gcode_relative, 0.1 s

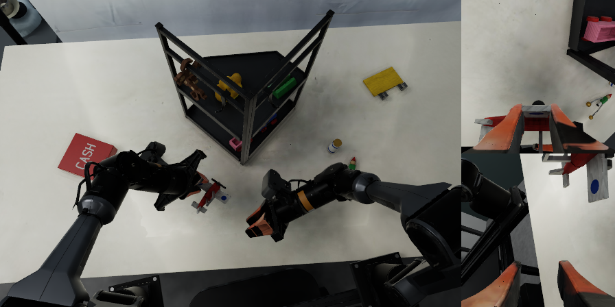R 147 9 100, -30 82 -49, 67 -19 -72, 37. L 254 124 123, 9 -52 -85, 58 -66 47, 23. Camera 73 59 874, 31 -2 -95, -8 -100 -1

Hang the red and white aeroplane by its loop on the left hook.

T1 G91 G1 X0.0 Y0.0 Z0.0 A0.0 B0.0 C0.0 S36.2
T2 G91 G1 X-10.2 Y-6.4 Z0.8 A0.2 B-0.7 C-2.8 S16.9
